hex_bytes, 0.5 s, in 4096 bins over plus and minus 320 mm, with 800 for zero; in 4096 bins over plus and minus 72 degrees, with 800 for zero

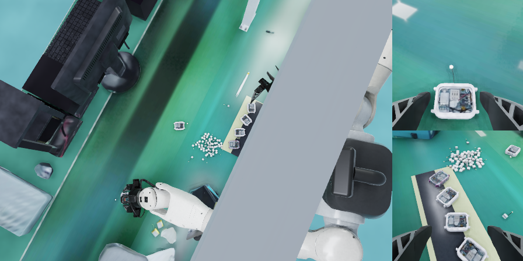R 260 1236 288, -53 70 -48, -67 0 74, 65. L -293 1320 -85, -65 76 -3, -4 0 100, 55. Camera 1336, 0 99 15, 100 0 0

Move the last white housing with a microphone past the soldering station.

80080080080080080033383B8067927FE802803529
